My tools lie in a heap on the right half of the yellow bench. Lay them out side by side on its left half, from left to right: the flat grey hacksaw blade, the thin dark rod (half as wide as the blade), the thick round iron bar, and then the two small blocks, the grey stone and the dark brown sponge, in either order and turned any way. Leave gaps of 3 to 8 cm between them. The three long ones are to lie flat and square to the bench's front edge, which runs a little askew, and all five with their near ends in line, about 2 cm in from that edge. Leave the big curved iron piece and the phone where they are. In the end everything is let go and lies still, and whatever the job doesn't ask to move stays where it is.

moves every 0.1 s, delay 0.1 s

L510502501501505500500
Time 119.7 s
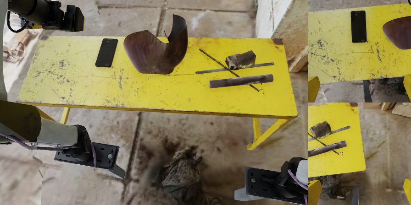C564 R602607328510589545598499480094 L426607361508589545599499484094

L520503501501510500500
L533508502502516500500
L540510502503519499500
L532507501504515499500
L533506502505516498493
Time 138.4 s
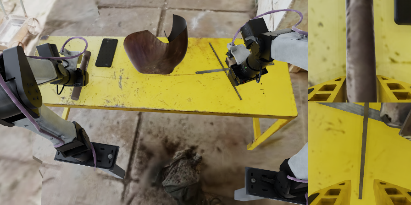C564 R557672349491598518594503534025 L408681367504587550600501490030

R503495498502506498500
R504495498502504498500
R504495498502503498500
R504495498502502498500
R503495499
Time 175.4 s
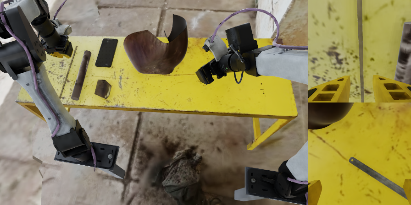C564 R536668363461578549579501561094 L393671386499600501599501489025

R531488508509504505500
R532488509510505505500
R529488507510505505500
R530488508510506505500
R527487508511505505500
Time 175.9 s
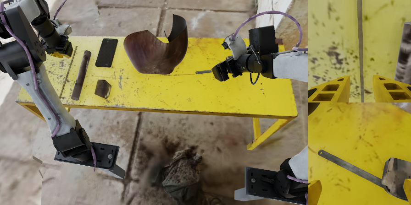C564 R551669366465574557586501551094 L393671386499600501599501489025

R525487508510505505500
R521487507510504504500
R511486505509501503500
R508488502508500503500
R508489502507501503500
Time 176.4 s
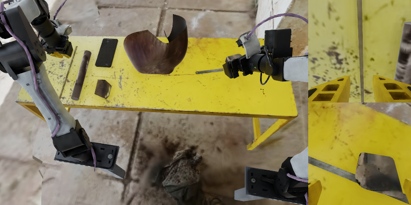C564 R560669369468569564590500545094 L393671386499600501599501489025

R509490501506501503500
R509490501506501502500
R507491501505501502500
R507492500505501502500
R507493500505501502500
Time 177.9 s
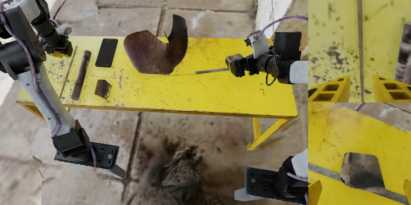C564 R565668370469565569591500541094 L393671386499600501599501489025

R500494501
R500497501
hold
hold
hold
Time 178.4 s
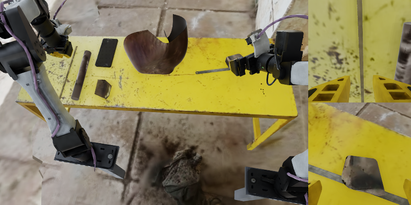C564 R565666370469563571591499541094 L393671386499600501599501489025

L500510500
L500519500
L500518501
L499519503
L498520504
L499524502
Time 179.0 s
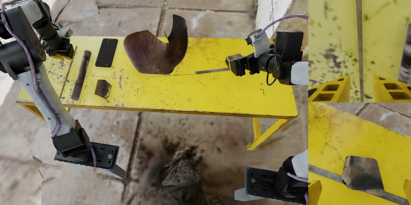C564 R565666370469563571591499541094 L393675386499600503599501489025

L500524501
L500522502498500499500
L500522501497500499500
L500524499496500499500
L500525498496500499500
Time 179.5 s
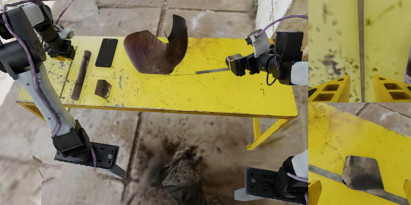C564 R565667370469563571591499541094 L393678387498600504599502489025

L500526498496500499500
L501524498496500499500
L501522498497500499500
L501519497497500498500
L501517497496500498500
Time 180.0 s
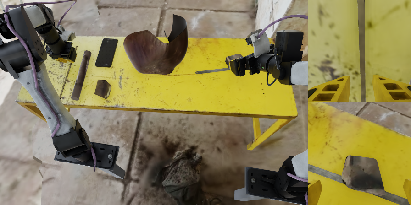C564 R565667370469563571591499541094 L393680387498600504599502489025

L501515498497500499500
L501515498496500499500
L501513498497500499500
L500508499
L500503500
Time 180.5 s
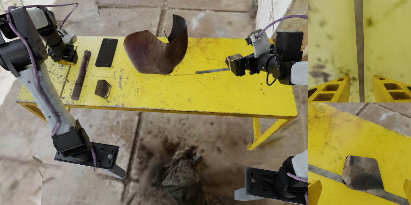C564 R565667370469563571591499541094 L393684386499600501599501489025

L500503500
L500503500500500500476
L499503500500500500476
L499503500500500500491
L500503500
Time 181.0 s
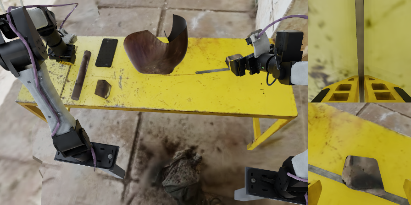C564 R565667370469563571591499541094 L393684386500600501599500489005

L500503500
L500503500
L500503499
L501503499
L501503499
L501503499
L500503499
L500503499
L500503499
L501503499
L501497499
L500491499
L500486499
L500480500
L500477502
L500474504
L500479507
L500485509
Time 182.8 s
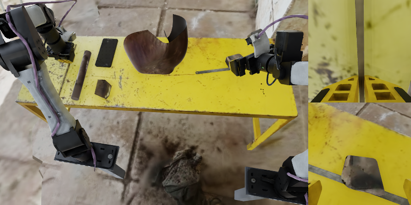C564 R565667370469563571591499541094 L393680388500600501599500489006

L501489509
L502493508499499500496
L504497504
L503499503
L502500502
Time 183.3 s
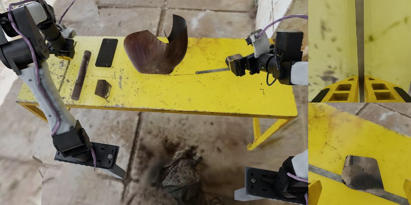C564 R565667370469563571591499541094 L393681391500600501599500488006

L500497502
L500498502
L500499502
L500501502
L501503500
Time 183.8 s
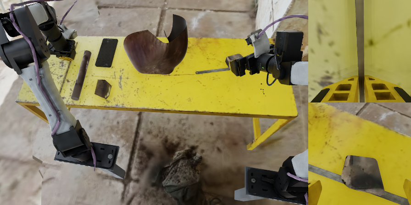C564 R565667370469563571591499541094 L393683391500600501599500488006

L501502499
L501499499
L501498499
L501498499
L501498498
L501498499
L501498499
L501498499
R497510507496501499500 L501498498
R494518513492501498500 L501498498
R495518513492501498500 L501498499
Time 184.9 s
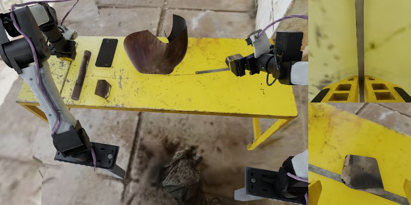C564 R566668371470566569592500540094 L393684391500600501599500489006

R494519514494501499500 L501498498
R493517511495501499500 L501498498
R493517513496501500500 L501498498
R493515513 L501498499
R495510511 L501498498
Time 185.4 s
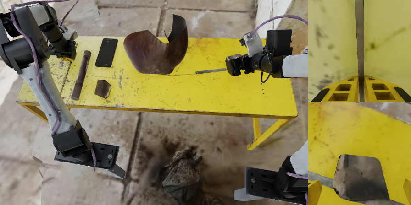C564 R564676374472571564592501540094 L393684391500600501599500489006

R495507511 L501498499
R495505513 L501498498
R494504514 L501498498
R494505514 L501498499
R494505514 L501498498
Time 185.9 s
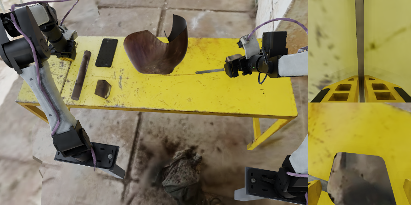C564 R564680375472573562592502539094 L393684391499600501599501489006

R494503514 L501498498
R495500513 L501498498
R495497512 L501498499
R496496512 L501498499
R496496511 L501498498
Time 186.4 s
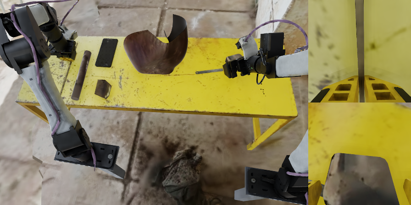C564 R563682376472573563592502539094 L393684391499600501599501490006

R496497508 L501498499
R498499504 L501498498
L501498499
L501498499
L501498499
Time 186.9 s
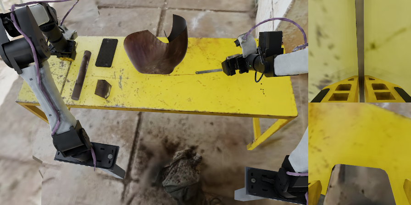C564 R562681378471571564592502539094 L393684391499600501599501490006

L501499498
L501499498
R500500500499500499460 L501499498499500500520
R500500500499500499460 L501499499499500500520
R500501499499500499460 L501498499500500499515
R500501498499500500460 L501499500
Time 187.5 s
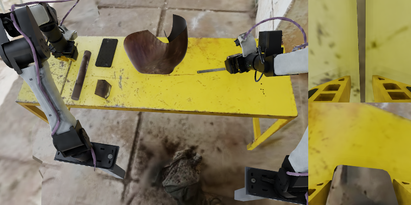C564 R562681379472571565592501539068 L393684391498600501599502490024

R500501498499500500460 L502499500
R500501498499500500460 L501499500
R499492498 L501490500
R499482498 L502482500
R490478494500502500490 L500470497502501499506
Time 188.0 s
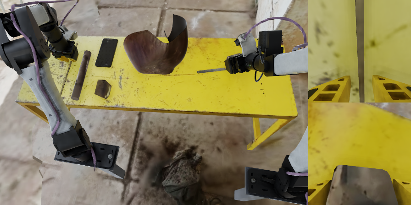C564 R562681378472572564592501539068 L393683389500600498599500490024

R481473490501505500490 L496458499507501500506
R471472488503508501490 L492448494514501501519
R468475486504510502490 L491445488519502501516
R482481491504510502490 L490460490516501500508
R485485492504512502490 L487465493519501501530
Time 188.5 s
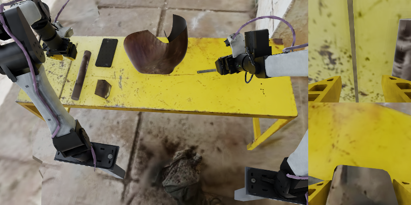C564 R550677373475574562593502536068 L394669382502600507599499490045

R483484494506513502490 L489469494522501500530
R478482492507514501490 L492467485524501500536
R471479492508514502490 L490457488529501500521
R471477493509514503490 L490457495529502502511
R475477494509516503490 L492463498527502502500
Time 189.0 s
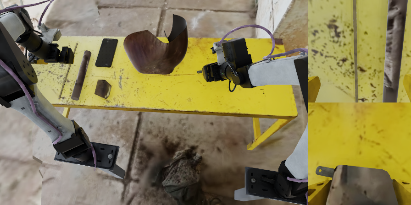C564 R538678366483575563597501526068 L393659371505596528600497492094

R477479493509516503490 L494476505520503502500
R477479493509516503490 L494484510514503502500
R476480492508516503490 L493489514510503503500
R475481491507516503490 L493490513508502503500
R473480492507516503490 L493491511507501503500
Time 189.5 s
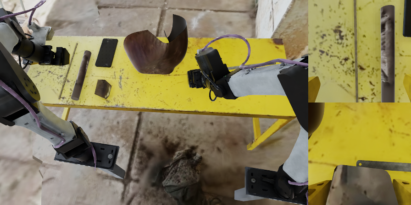C564 R525676360490573568599500514068 L393655370506592539599498490094

R471482491507516502490 L493491510506501503500
R471487488506515501490 L493492509506501503500
R473492485505514500490 L494493506504500502500
R487495491504512499490 L496494504503500501500
R487494493504512499490 L498496502
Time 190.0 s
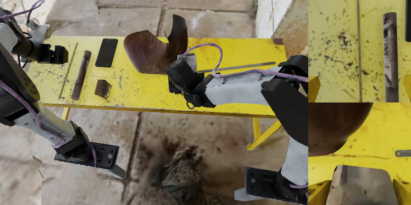C564 R508673352495570571600502505068 L391654372505590543599500489094

R482492493505512499490 L499496502
R481491495505511499490 L500497501
R474492492505509500490 L500497501
R474494492505509499490 L499497501
R475495495505509498490 L500498501
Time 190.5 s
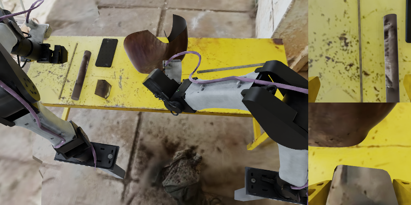C564 R496673349499569572600502499068 L391654372505590544599500489094

R472496496505508498490
R471496497504508498490
R479495500504507498490
R478496501505506497490
R477497501505506496490
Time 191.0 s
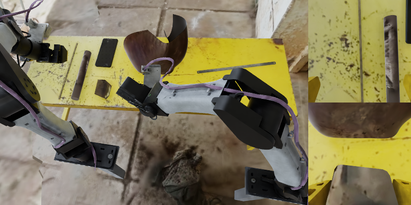C564 R481674346501569573600503496068 L391653373504590544599500489094

R484497503505506496490
R482498502504505496490
R483498502504505496490
R477498505505505496490
R479500504505504496490
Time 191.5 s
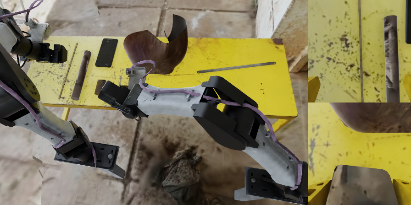C564 R466675347502568574600504494068 L391653373504590544599500489094

R490500502504503495490
R496502503504503495490
R498501506505504495490
R496499507505504497490
R499501506505504497490
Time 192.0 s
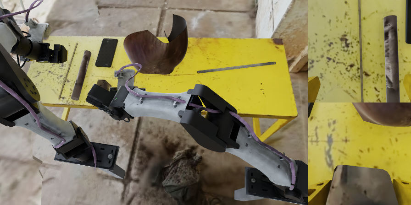C564 R459679347503568574600503493068 L391653372504590544599500489094

R504502505505503496490
R506502507505503496490
R506502508505503497490
R505501509505503498490
R504500510505503498490
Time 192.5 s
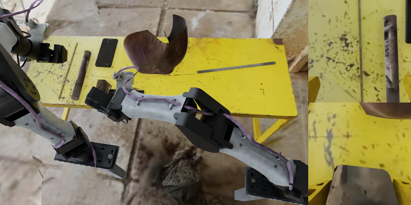C564 R459681347504568573600501493068 L391653372505590544599500489094

R504499509505502498490
R505499509505502498490
R506500508504502498490
R506500508504503498490
R507500507504503498490
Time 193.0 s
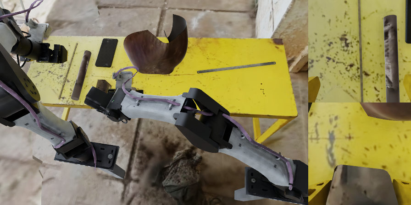C564 R459681347504567574600502493068 L391653372505590544599500489094

R507500507504502498490
R506500506504502498490
R505500504503502498490
R504501502
R503501501
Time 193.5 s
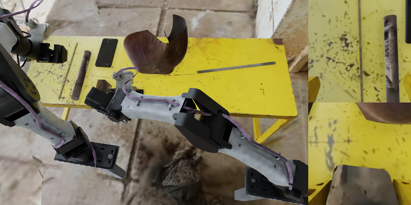C564 R459681349506564576600501491068 L391653372505590544599500489094

R502501500
R501501500
hold
hold
hold
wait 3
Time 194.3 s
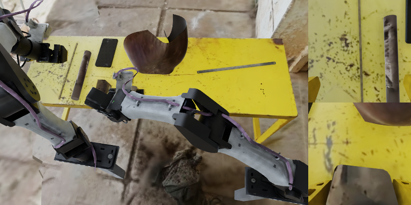C564 R460681349506564577600501491068 L391653372505590544599500489094

R501501499499499500524
R501501499499499500524
R501501499499500500521
hold
hold
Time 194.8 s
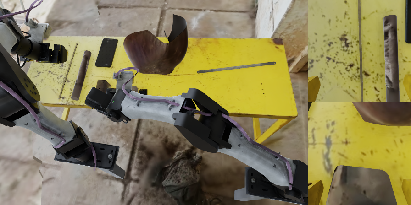C564 R460681349507564577600500491090 L391653372505590544599500489094

hold
R500491499 L514499495499503500500
R500482499 L528498490499506500500
R504472500498499500500 L539499484498509501495
R506460502 L545503479497510500495
R506453503498500504500 L539508478495508500500
R516449505495500505500 L534511479495507500500
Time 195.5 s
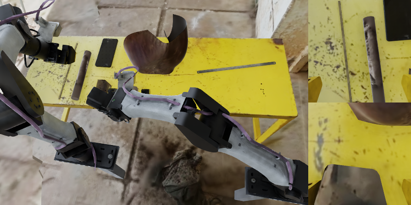C564 R463679349510565575599496490090 L404650369509589544597501478090

R526452505492500505500 L532512480494506500500
R534458505490500504500 L531511480495506501500
R537465505488500505500 L529510481495506501494
R536471503488499505500 L526510481496505501494
R536474501487498505500 L525511482495504501500
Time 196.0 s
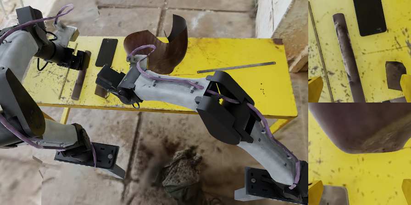C564 R478667353512573567599497486090 L417651364514590541594501467084

R522478499491497505500 L516511485496502501500
R522478498492496505500 L516510486496502501500
R525478497492496505500 L516510486496503501500
R532477497491496505500 L520510484496504502500
R519475498494496506500 L516510486496503501500
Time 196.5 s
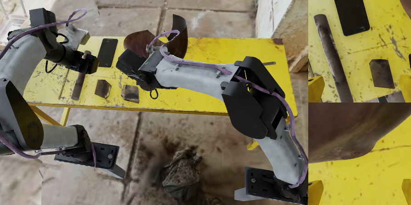C564 R494664353512582556599495485090 L427651361516591539592501460084

R522475500495497506500 L514510486496502502495
R525478498495496505500 L514511487496503502495
R534481495494495505500 L517511485496504502500
R521480496496495505500 L513510487496503501500
R522477500498496506500 L512510487496502501500
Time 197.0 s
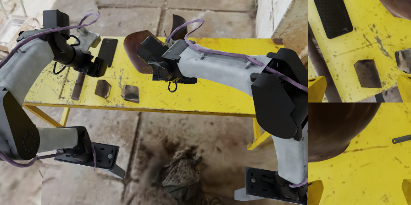C564 R508660354512586550599495485090 L434652358519591537589500454080

R523477500498495506500 L513510487496503502500
R531480496497495506500 L518510486496504502500
R519480497499495506500 L512510488497503502500
R521479499500495506500 L511509488497502502494
R522481498500494506500 L512510488497503502494
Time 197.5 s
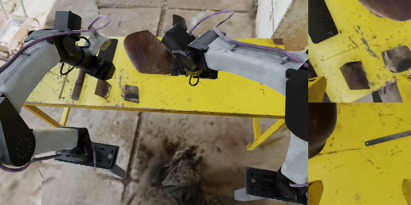C564 R521657354511588547599495485090 L440652356521591535586500449077

R528482495499494505500 L516509487497504502500
R532479496499495506500 L518510486497505502500
R533477496500495506500 L518510487497505503500
R528480494500494505500 L516510488497504503500
R528481491500494505500 L517509488497505503494
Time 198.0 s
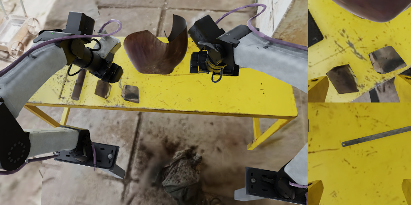C564 R537653351510590543599496486090 L450652352524592532581500441074

R529482490500494504500 L518509488497505503494
R526484490500494504500 L516509490498505503500
R527483489501494504500 L518508490498505503500
R528483487501494504500 L520508491498506503500
R523485488500494503500 L517508493498505502500
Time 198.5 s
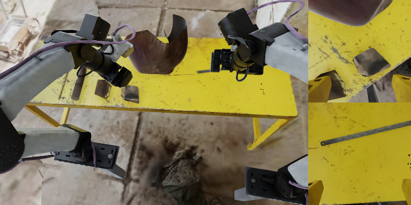C564 R553649347508590542599497487090 L460653347526592528573500432068

R524483487501495503500 L520506495499506502492
R525484486501494503500 L525503496500508502492
R519488486501495503500 L522502498501507501495
R522486486501495503500 L527501498501509501494
R523486485501494503500 L530501498501510501495
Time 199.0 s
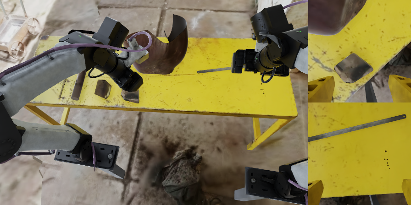C564 R565646344509590542599497486090 L468654344528593523565499424058

R526486483501494503500 L539500497501513501491
R527485483502495503500 L544500495502515500494
R514487487502494503500 L532500498502511500500
R509490489502493503500 L532501500502511500493
R509491490501493503500 L536501501502512500493
